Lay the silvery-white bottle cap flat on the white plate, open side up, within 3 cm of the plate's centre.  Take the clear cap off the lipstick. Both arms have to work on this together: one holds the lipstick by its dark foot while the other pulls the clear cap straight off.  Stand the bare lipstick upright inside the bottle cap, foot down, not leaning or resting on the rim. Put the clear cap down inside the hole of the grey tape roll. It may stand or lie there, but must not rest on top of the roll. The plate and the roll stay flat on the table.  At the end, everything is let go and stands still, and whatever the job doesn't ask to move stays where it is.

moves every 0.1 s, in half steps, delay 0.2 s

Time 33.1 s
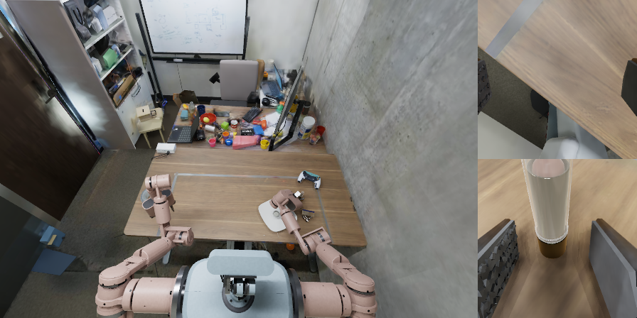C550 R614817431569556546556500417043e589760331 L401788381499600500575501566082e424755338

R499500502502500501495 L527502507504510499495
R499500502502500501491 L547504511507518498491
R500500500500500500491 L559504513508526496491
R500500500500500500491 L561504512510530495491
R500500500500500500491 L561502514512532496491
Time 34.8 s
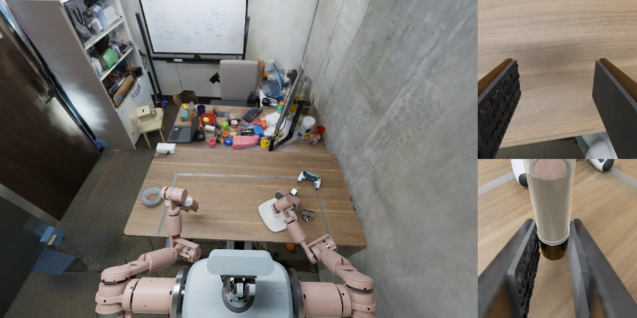C550 R599802429553555564577500437017e599768322 L439790390520595522598483488044e434762327

R409504475500442500500 L542502507512532496500
R414504474500442500500 L542502507512532496500
R417500477500444500500 L541504509510530495500
R420500476500444500500e590470506 L541504509510532495500e458516501
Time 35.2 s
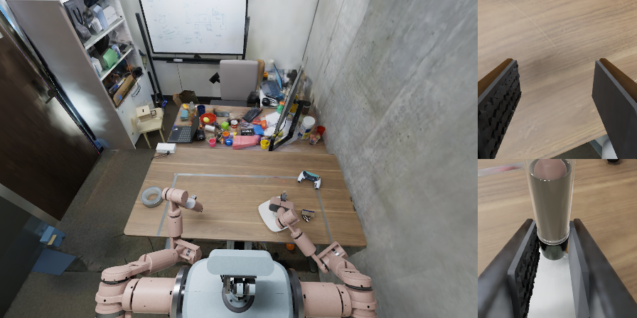C550 R578803424522555581597500474017e613772313 L448790392529593524591481463044e434764326

R419500478500442500500e590460515 L539502509512532496500e444518505
R423498479501442498500 L535504507512534496500
R423500479500444500500 L539504509512532496500
R421500478500444500500 L541504509512530496500e453506510
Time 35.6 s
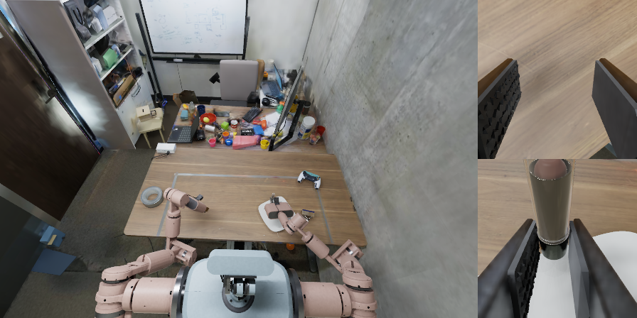C550 R559803419486555582599500517017e630766314 L457790394538589524579482442044e427766326

R420498480500444500500 L542504507512532496500e443504513
R418496480499444502500 L537506508511534497500
R414494480499444502500 L543504510509532497500
R411494482500446500500 L545500511510530495500e464490520
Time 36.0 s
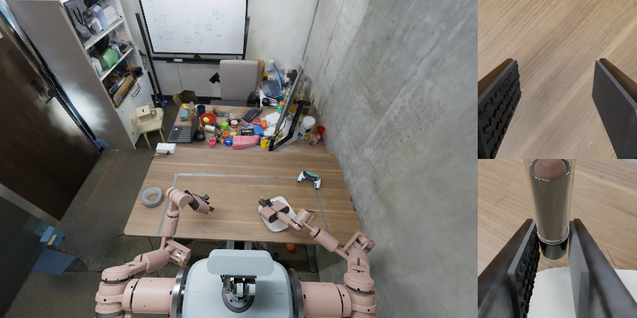C550 R541803413453555569582499557017e640754322 L466791396547586522562486423044e420767327

R411494475499452502500 L547500509512532496500e459488522
R440492491499470504500 L523504506507518498500
R449498496497476501500 L527502507507518498500
R449498490497476501500 L522502505504514499500
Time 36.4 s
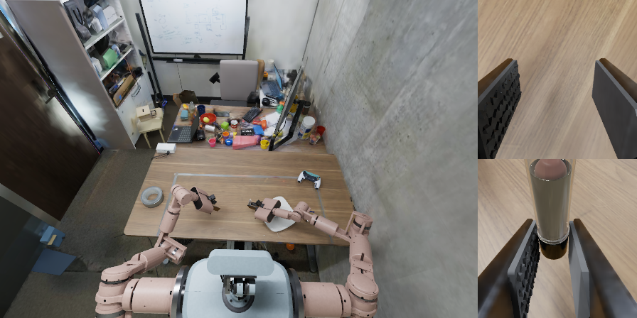C550 R521803407430555545553499584017e638739336 L476791398554583517542491410044e414765331

R428520481494470504500e437568488 L533500509505518497500e479484520
R416548475497460503500 L549502512510528495500e476478528
R440560478492476504500 L554502514511530497500
R472554489492494504500 L557502512509526497500
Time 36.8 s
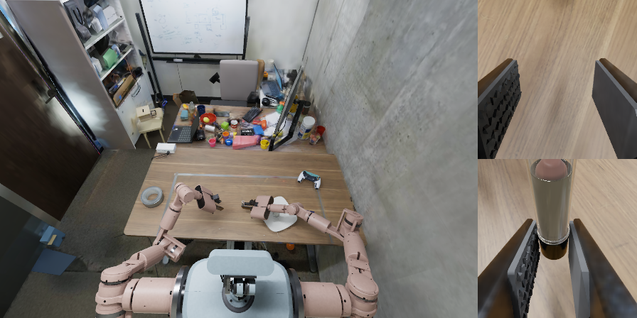C550 R512806406423556531534495594017e630742338 L482791399557581513530494405044e412763334

R494540498 L551500510508520496500
R498524499 L539500509505514497500e497476522
R499510497 L520500504503506499500e491484516
hold
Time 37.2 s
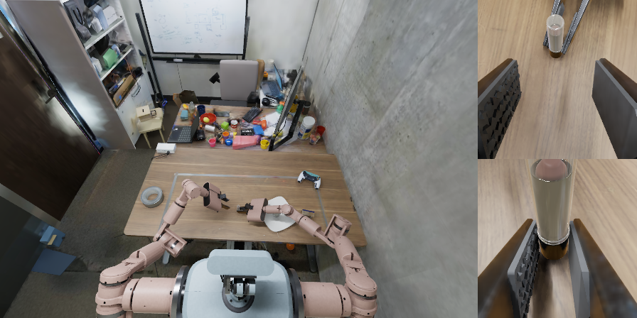C550 R506816404420556524528499596017e620751336 L492792401561579508513500401044e413758338

hold
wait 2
R500500500500500500508 L518522502
L536544505
L551562504
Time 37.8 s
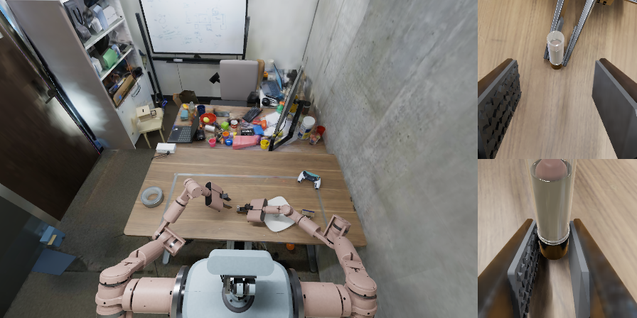C550 R506817404420556524528499596017e619751336 L495793402561579508511502401044e413757340

L556572503497500501500e522494503
L542556501e508490509
L521534501
L510512501
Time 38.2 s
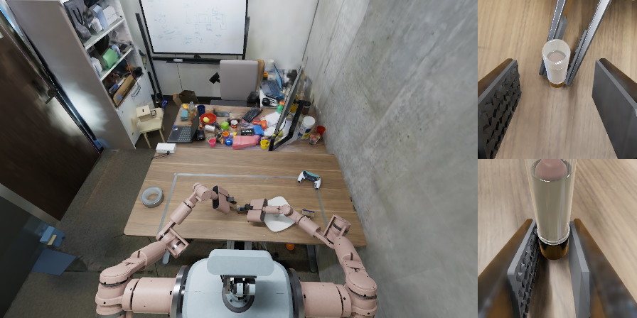C550 R506817404420556524528499596017e619751336 L504805403561579507511501401044e417757339

L504504499
hold
hold
hold
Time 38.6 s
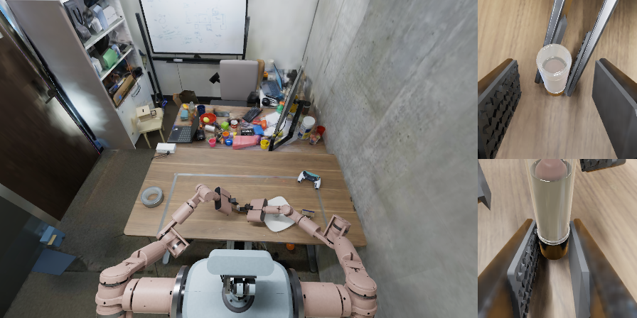C550 R506817404420556524528499596017e619751336 L506808403561579507511500401044e417756340

L499500502500500500460
L501500503501500498460
L502500501501500498480
L500500500500500500485e490496505
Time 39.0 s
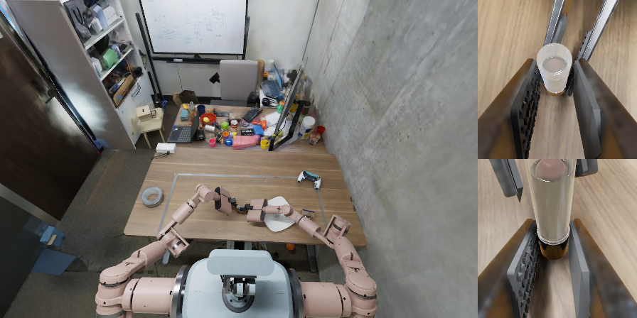C550 R506817404420556524528499596017e619751336 L506808403561579507511500401018e417756340

L500500500500500500485e489494507
L500500500500500500485
L500486500
L500474500
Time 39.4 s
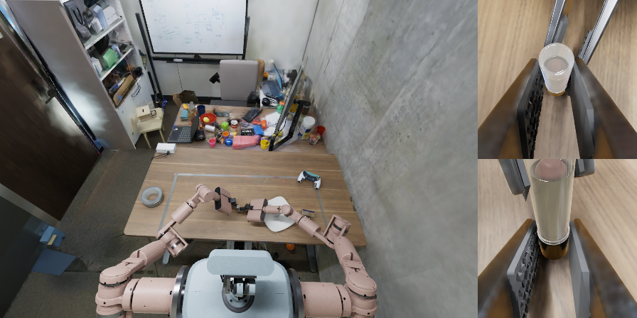C550 R506817404420556524528499596017e619751336 L506808403561579507511501401016e416756341

L501462503
L504456501
R501504503 L500442500e475474524
R504508501 L496430499e470470528
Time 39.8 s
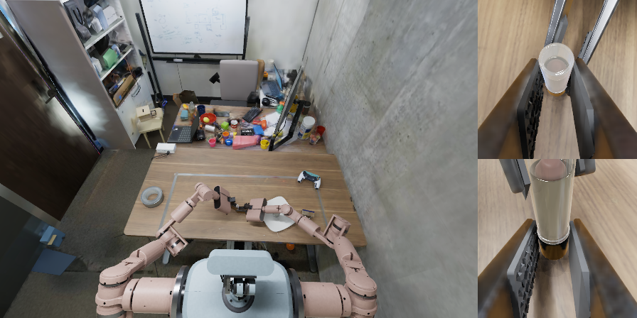C550 R504814404419554523527500596017e619751336 L504805403559580507511500401016e415755342

R508512501 L498450499
R504504499 L499486502
hold
hold
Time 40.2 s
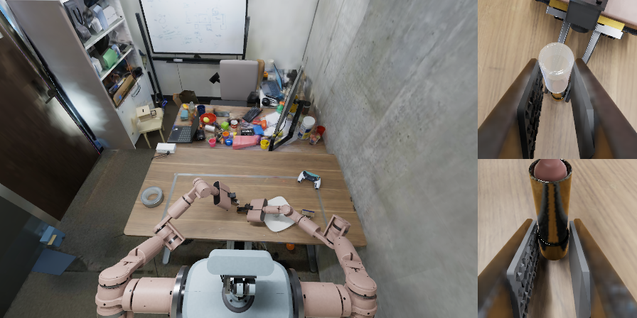C550 R506817404420556524528500596017e619752335 L505793404561578508511501401016e413751345

hold
hold
hold
hold
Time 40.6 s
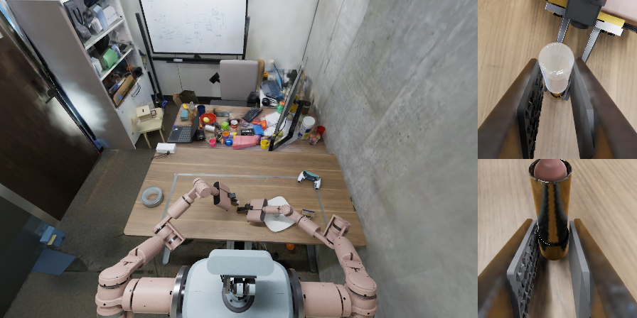C550 R506817404420556524528500596017e619752335 L505793403561579507511501401016e413751345

hold
R500502500500500500517 L472492497
R500502500500500500517 L444486497
R500502500500500500507 L406490503500490500490
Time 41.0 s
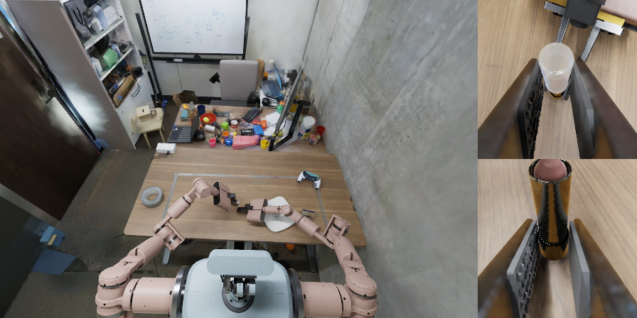C550 R506817404420556524528500596022e619752335 L504793403561579507511501401016e411751345

L381498510500482500490
R499494502499500497500 L370504512500478500490
R497486501499500496500 L370506512500476500490
R497478503499498489500 L367506513499474502490
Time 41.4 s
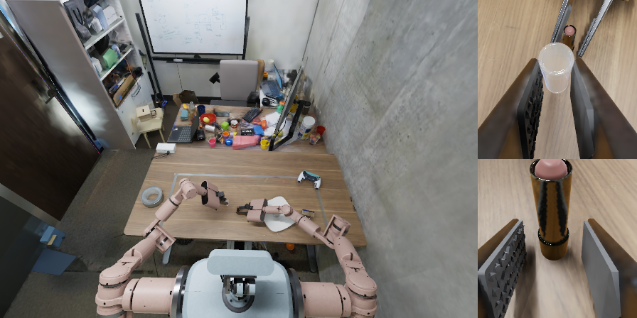C550 R506817404421556523528500596033e619751336 L485790404561578513519501402016e398754342

R495476503498498487500 L367506513499470502490
R496474505500498487500 L370504512500468500490e446528447
R496480501501498492500 L368506511500468500490e453528445
R497488501 L370506512499466502490
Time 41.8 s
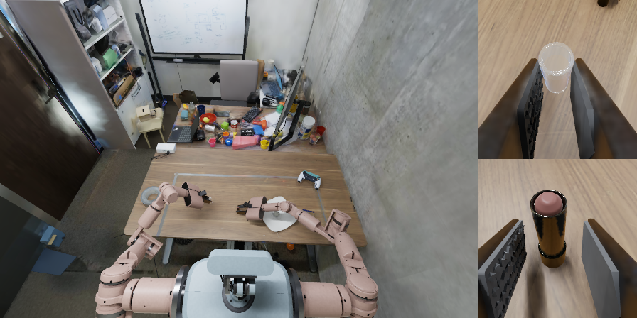C550 R506813404425562522529500596033e619744341 L456791408557578526541500409016e381759332

L370504512499466502490
L370502512500466500490
L368504511500466500490
L368504511499466502490e474512458
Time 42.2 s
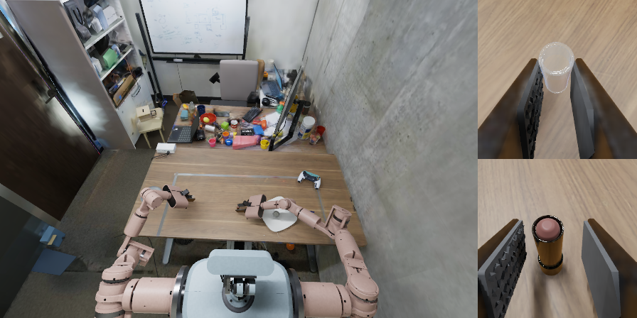C550 R505811405426563522528499596033e619741343 L433791410550578537560500420016e373763323

L370504512499466502490e483512463
L372502511500468500490
L370502510500468500490
L370502512499470502490
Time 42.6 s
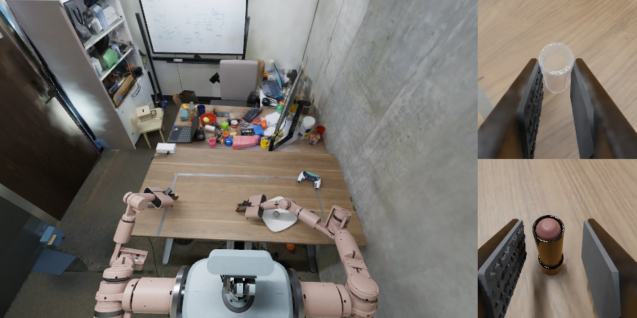C550 R505811405426563522528499596033e619741343 L403791413538578549579500438016e366764314

L370502512499472502490
L370502512500476500490e486494491
L372502511500478500490e489492496
L398498511501482498490
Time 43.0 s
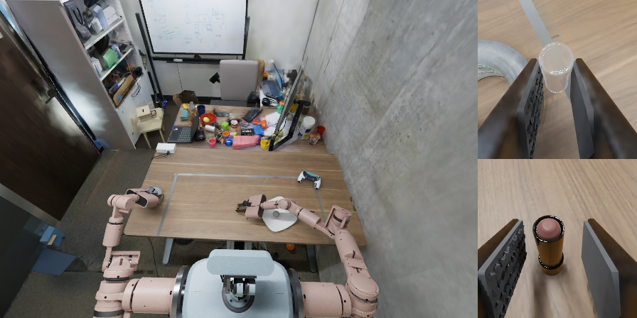C550 R505811405426563522528499596033e619741343 L379792415528579555589501454016e360762310

L420498507500488500490
L459498503
L487498502
hold
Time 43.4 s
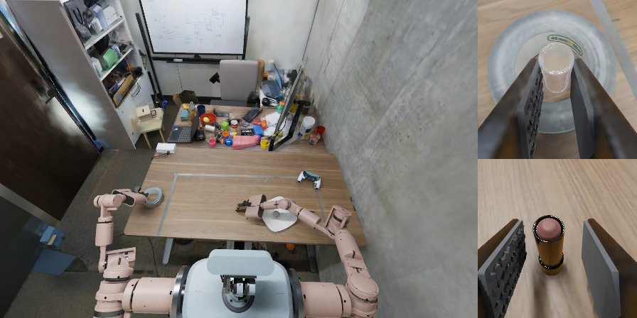C550 R505811405426563522528499596033e619741343 L360792417522579557593500464016e358760310

hold
hold
hold
R500500500498500499466 L509502518
R499500497498500499466 L516504535
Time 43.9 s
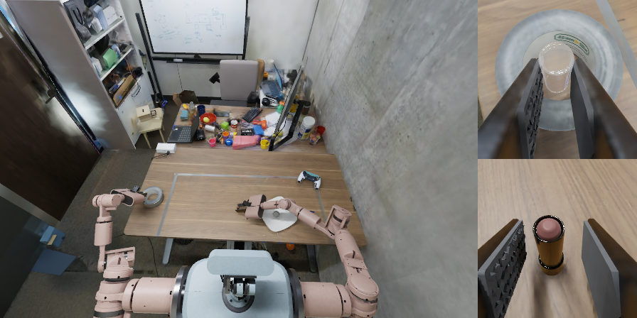C550 R505811405426563522528499596033e619741343 L360792417522579557593500464016e358760311

R499500497500500500489 L524528550
R501502498500500500489 L528552557
R502502501501500498489 L520576534
L509586511
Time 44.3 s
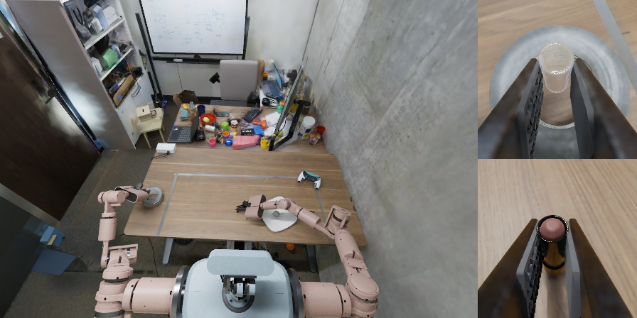C550 R505811404426564521528500596012e619741343 L363796425522579557593500464016e360759314

R502468501 L501570498
R504438499 L501546496
R551438491500502500490 L501526498e514512496
R597450486502506501490 L501518498e513510498
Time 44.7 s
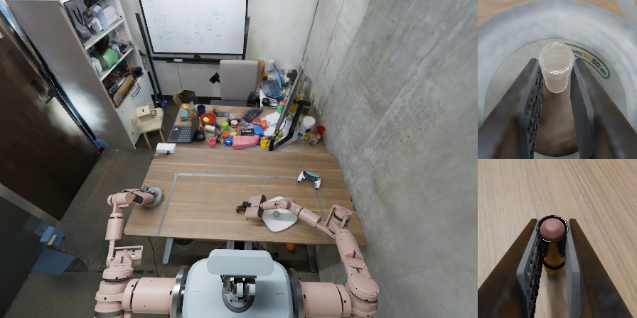C550 R505808403426564521528500596012e622739343 L365810428522579557593500464016e364762315

R632480482501508498490 L502510501
R641494481501508498490e615496439
R642500477501510498490e608504426
R641504475499510497490
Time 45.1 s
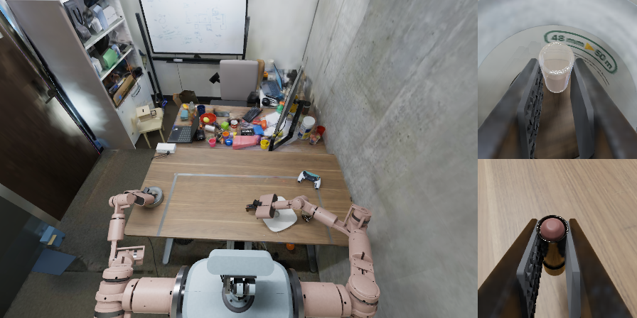C550 R527798399427564525532500595012e642731337 L365813428522579557593500464016e366763315

R640504476498510499490
R638500476498510499490
R639502474498512499490
R639500474498512499490e570486407
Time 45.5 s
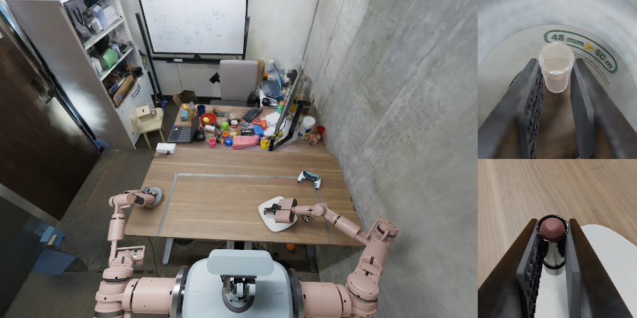C550 R551798394429564528536499593012e659730324 L365813428522579557593500464016e366763315

R640502472498510499490e560488406
R638502471498508499490
R615504477498508499490
R590502483497506501490
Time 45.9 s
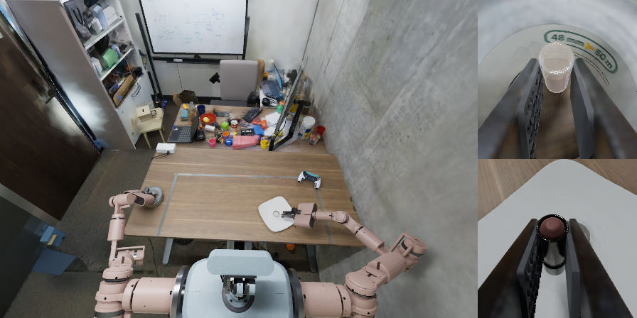C550 R578798389431564533541498591012e673727307 L365813428522579557593500464016e366763315

R547502490
R516502497
hold
hold
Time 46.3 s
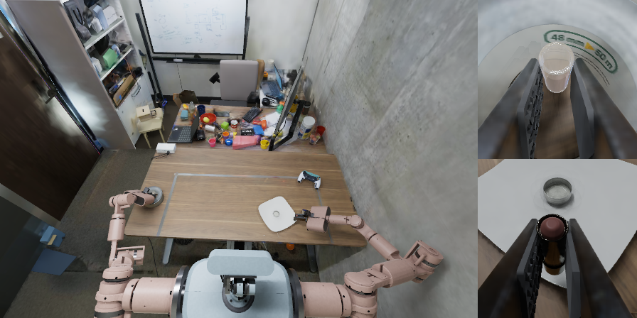C550 R593798386431564534544499590012e678723298 L365813428522579557593500464016e366764315

hold
R480502510 L500500500502500501514
R457502522 L498498499502500501513
R420500539 L499500497500500500507
R395500550
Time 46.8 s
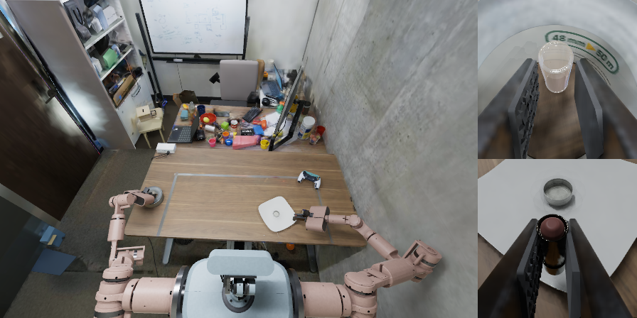C550 R590798387431564534544500590012e677724300 L365813428522579558593500464025e366764314

R393514551 L494476485
R402530548 L487454468
R441540527 L480426451
R477544507 L475406441
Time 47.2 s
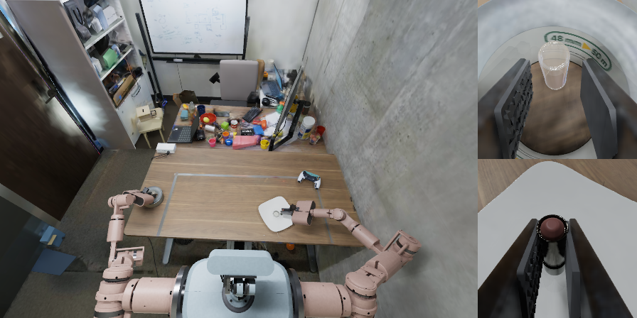C550 R572801397431564534544499590012e668731311 L364810426522578558593501464029e365764313

R496534501e485532495 L476414450
R499524497e489524494 L481432462
R498510499 L492464480
R501504498 L496488494e505502504
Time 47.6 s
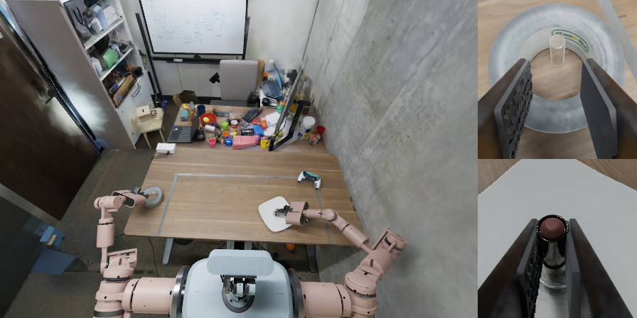C550 R567808399431564534544499590012e663737315 L360794416522578558593501464029e359762309

Le509504505
hold
hold
R498500499501500498521
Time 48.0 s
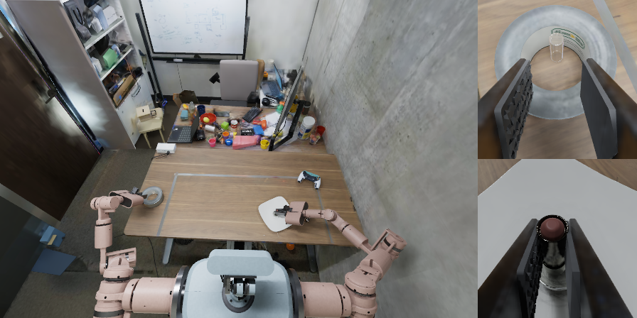C550 R567809399431564534544499590012e662738315 L359791414522578558593501464029e359762309

R499498502501500498521
R500498500500500500511
hold
R518482491
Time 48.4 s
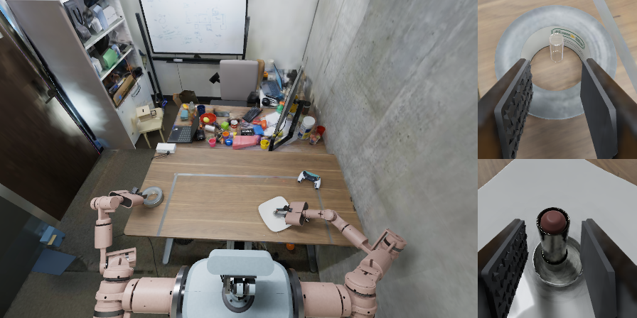C550 R567809399431564534544499590031e663738314 L359791414522578558593501464029e359762309

R537464483
R561438474
R574418467
R566426473
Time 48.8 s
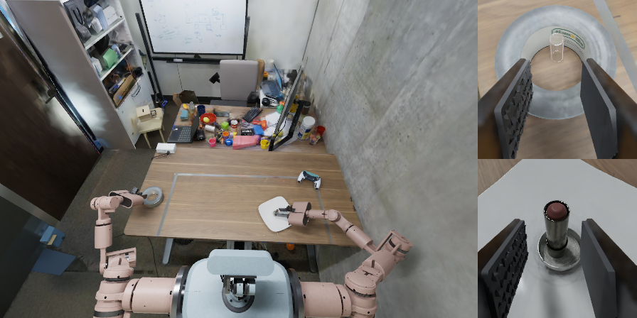C550 R572805396431564534543499590031e666734312 L359791414522578558593501464029e359762309

R550440481
R527468490
R511490499
hold
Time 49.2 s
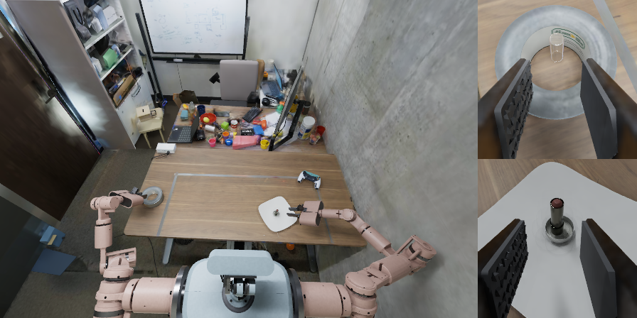C550 R583791391431564534544499590031e675724305 L359791414522578558593501464029e359762309

hold
hold
hold
hold
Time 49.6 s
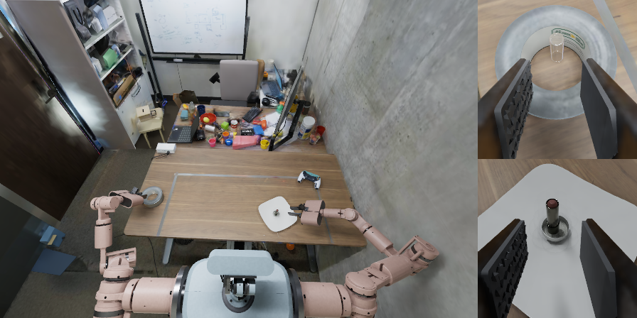C550 R584790391432564535544499590031e676723304 L359791414522578558593501464029e359762309

hold
hold
hold
hold
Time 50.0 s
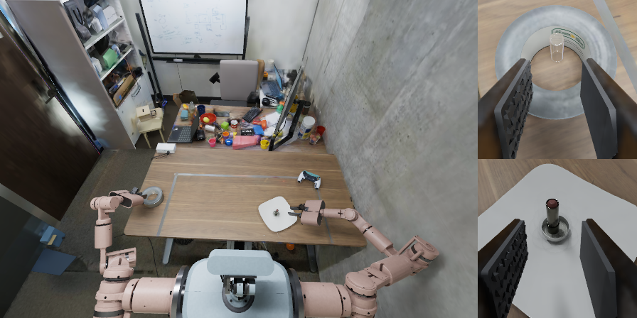C550 R584790391432564535544499590031e676723304 L359791414522578558593501464029e359762309

hold
hold
hold
hold
